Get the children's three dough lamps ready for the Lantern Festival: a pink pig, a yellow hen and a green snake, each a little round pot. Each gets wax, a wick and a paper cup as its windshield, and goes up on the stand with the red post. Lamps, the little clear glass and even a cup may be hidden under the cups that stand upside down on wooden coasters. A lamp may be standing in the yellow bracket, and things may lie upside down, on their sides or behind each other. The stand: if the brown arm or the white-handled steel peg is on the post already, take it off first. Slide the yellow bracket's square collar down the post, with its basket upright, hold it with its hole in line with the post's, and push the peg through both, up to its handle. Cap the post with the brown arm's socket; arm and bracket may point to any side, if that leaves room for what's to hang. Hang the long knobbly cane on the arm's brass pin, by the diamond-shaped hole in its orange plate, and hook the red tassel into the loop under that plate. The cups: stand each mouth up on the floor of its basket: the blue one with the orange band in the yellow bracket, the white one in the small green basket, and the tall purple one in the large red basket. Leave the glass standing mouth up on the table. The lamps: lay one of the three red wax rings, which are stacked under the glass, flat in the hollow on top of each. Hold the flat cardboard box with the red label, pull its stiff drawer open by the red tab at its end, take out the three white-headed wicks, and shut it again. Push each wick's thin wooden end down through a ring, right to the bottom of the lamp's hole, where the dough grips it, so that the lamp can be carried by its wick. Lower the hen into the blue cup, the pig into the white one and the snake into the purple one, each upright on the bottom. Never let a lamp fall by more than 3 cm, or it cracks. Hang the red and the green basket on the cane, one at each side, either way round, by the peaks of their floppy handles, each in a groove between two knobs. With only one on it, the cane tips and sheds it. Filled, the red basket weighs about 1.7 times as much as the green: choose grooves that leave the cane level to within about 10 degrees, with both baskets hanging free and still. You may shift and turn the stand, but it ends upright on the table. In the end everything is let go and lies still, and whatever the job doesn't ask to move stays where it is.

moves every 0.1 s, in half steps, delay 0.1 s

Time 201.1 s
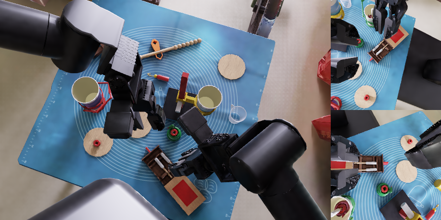C574 R505710275456590502570533563016e573638214 L487687293515593466404522516026e407586308

R495548521488496499500e498470557 L460436514490544480500
R505562506491496500500e509472536 L466446513492538484500
R527562500495498496500 L475460508492526488500
R521550496496498497500 L484470508495518491500e500504500
R508524498 L494484505500510496500e497506499
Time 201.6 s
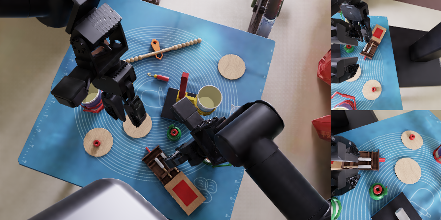C574 R505722278455589495568537563016e571634224 L479675294515587453416536540026e404582308

R505508502 L499496503
R497498504
hold
hold
hold
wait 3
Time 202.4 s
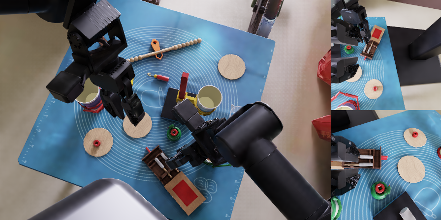C574 R506724278456590494568538563016e571634225 L478674294514587453417537543026e404583308

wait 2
R491514500
R481528498
R483528493
R488524490
R493520495
R491518496
